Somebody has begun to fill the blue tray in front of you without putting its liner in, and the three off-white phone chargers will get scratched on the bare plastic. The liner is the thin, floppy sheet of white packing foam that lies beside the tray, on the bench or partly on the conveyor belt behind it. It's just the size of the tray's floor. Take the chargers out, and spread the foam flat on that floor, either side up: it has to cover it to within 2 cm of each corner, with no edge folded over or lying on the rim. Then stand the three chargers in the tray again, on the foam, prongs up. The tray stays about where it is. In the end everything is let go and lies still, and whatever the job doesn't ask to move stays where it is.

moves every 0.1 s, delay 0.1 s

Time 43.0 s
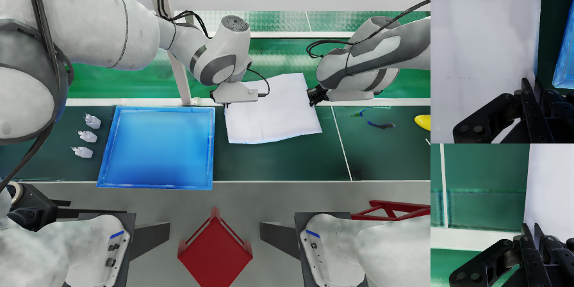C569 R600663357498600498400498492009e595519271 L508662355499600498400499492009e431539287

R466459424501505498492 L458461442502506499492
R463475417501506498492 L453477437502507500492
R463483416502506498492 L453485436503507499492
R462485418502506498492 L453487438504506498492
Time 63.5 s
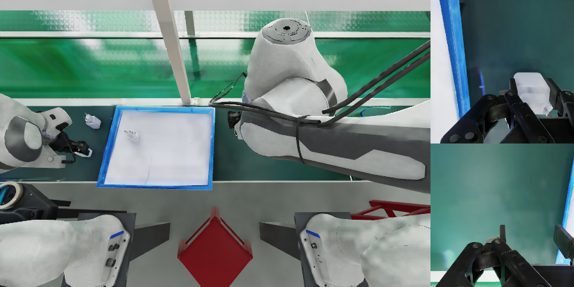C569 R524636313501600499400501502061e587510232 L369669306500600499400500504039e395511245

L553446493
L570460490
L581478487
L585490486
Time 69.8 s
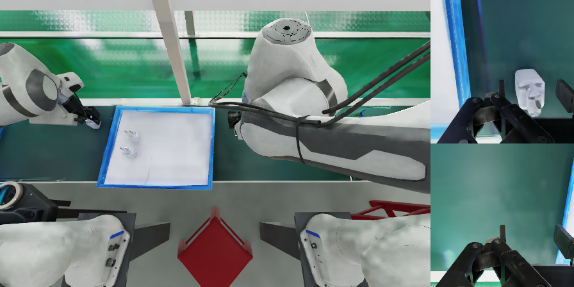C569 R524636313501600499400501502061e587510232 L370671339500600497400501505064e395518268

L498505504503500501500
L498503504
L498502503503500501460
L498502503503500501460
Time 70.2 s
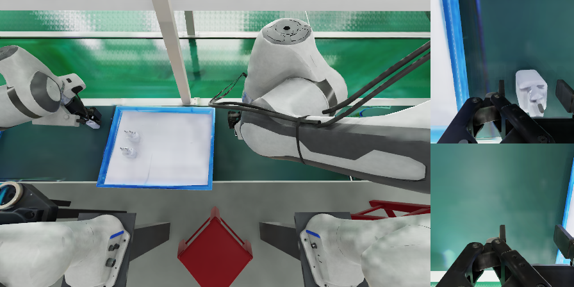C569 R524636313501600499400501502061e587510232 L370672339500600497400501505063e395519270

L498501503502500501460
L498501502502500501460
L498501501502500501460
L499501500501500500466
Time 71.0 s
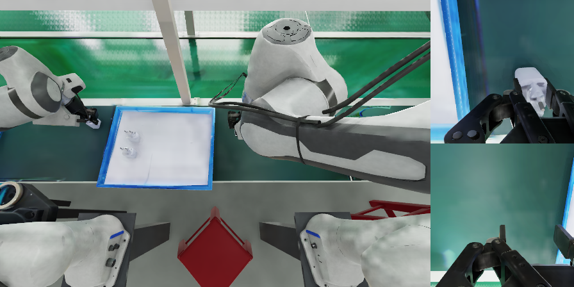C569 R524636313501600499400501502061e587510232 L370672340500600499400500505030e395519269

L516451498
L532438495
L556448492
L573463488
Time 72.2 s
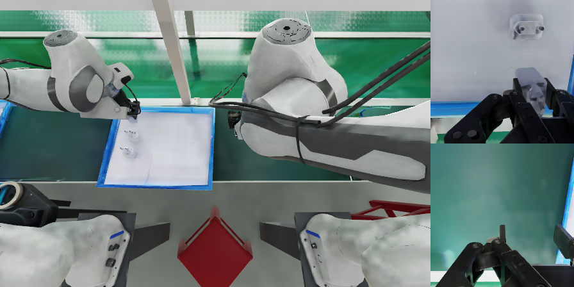C569 R524636313501600499400501502061e587510232 L416662340501600500400501505030e405514259

L499523498
L500514500
L501506501
hold
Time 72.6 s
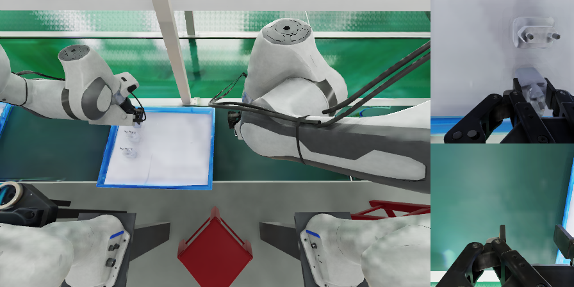C569 R524636313501600499400501502061e587510232 L415670339501600499400501505030e406517265

L501499502
L501498501
L501498501
hold
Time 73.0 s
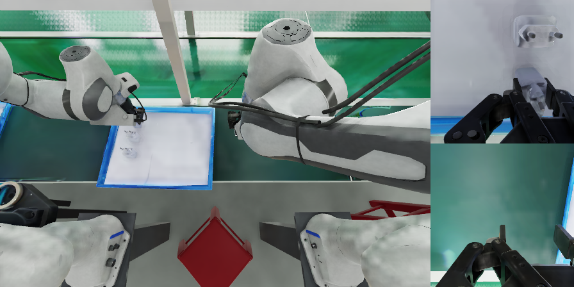C569 R524636313501600499400501502061e587510232 L416670339500600500400500504030e407517266

hold
hold
L498499499
hold
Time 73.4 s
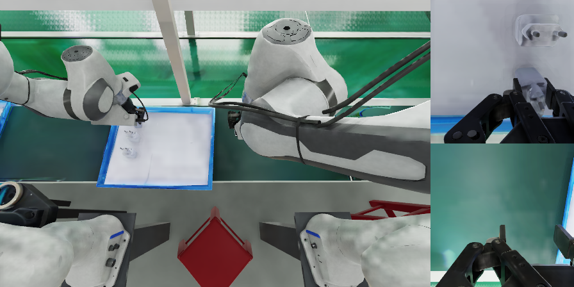C569 R524636313501600499400501502061e587510232 L416670340500600500400500503030e407517266

hold
L500500499500500500530
L500500499500500500530
L500500499500500500530
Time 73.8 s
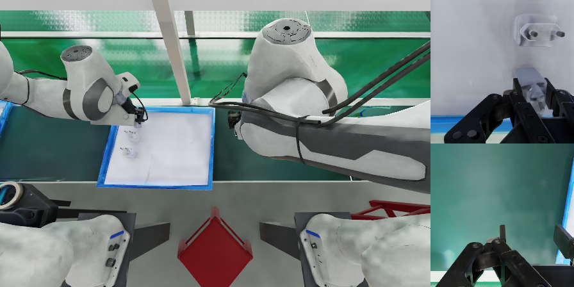C569 R524636313501600499400501502061e587510232 L416670340499600500400499503034e407517266

L500499499500500500523
L500484499500500500514
L500469499500500500505
L499447497
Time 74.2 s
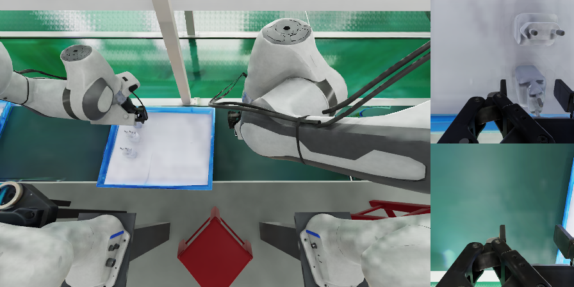C569 R524636313501600499400501502061e587510232 L416669340499600501400499503061e407516264

L499431494
L490422494
L482419493
L463429493
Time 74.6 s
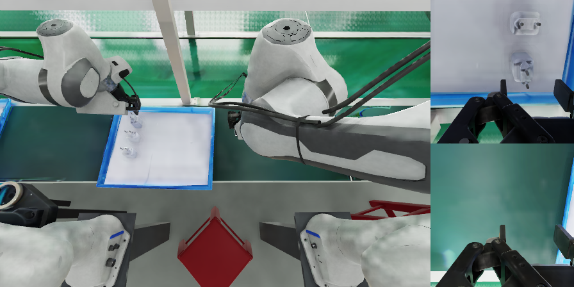C569 R524636313501600499400501502061e587510232 L415651341499600501400499503060e404512251

L449440493
L437453494
L432461495497502499500
L440470496497502499500
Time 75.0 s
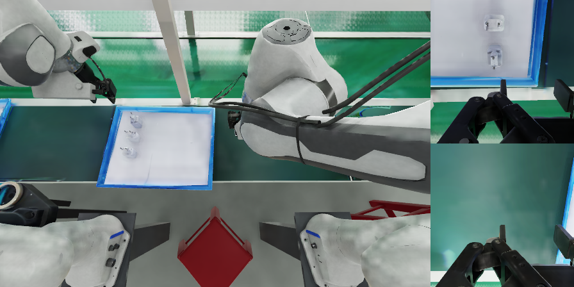C569 R524636313501600499400501502061e587510232 L401633340499600502400499501060e400510235

L450475497497502500500
L470484498498503500500
L486491498497503500500
L495496498497503500500
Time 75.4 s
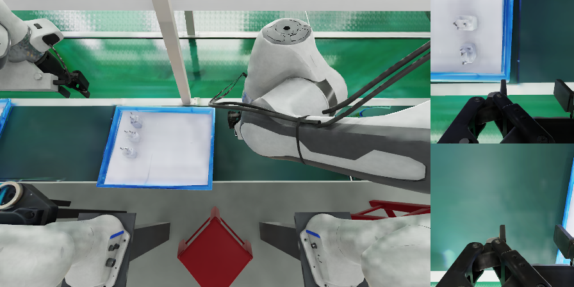C569 R524636313501600499400501502061e587510232 L387626340499600502400499500060e398510231

L498498498497503500500
L498498498497503500500
L498498498497503500500
L498499499498503500500
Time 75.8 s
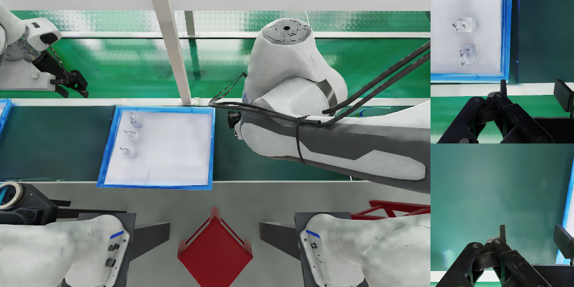C569 R524636313501600499400501502061e587510232 L386626340500600501400499501060e398510231

hold
hold
hold
hold
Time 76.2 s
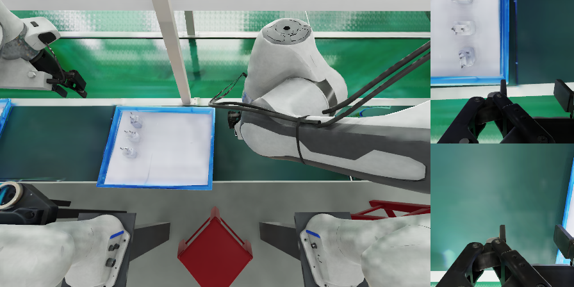C569 R524636313501600499400501502061e587510232 L386625339499600500400499504060e398510231

hold
hold
hold
hold
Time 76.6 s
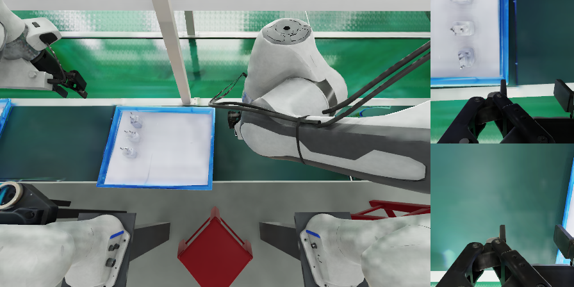C569 R524636313501600499400501502061e587510232 L385626340499600499400499504060e398510232

hold
hold
hold
hold
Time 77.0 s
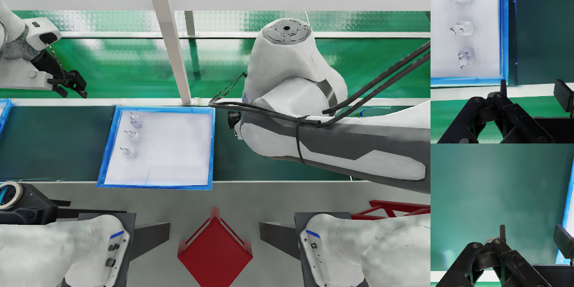C569 R524636313501600499400501502061e587510232 L385626340499600499400499504060e398510232

hold
hold
hold
hold
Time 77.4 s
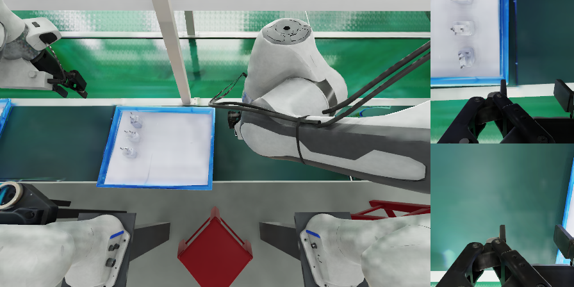C569 R524636313501600499400501502061e587510232 L385626340499600499400499504060e398510232

hold
hold
hold
hold
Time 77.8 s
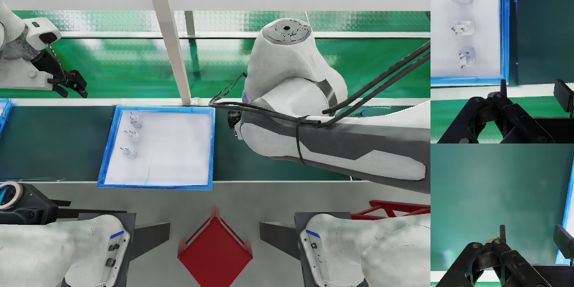C569 R524636313501600499400501502061e587510232 L386626340499600499400499503060e398510232

done
